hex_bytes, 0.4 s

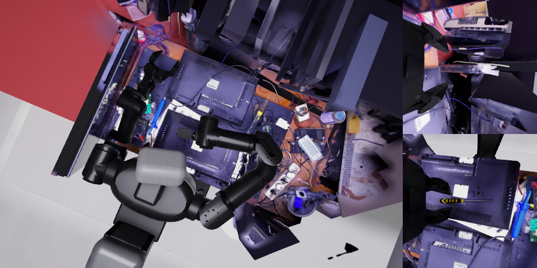R 13 1324 27, -1 100 0, 20 0 98, 41. L -155 1252 463, 50 30 82, 86 -1 -52, 92. Camera 1462, 0 100 4, 100 0 0

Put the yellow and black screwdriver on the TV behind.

7E87F9848800800800908800800800800800800000
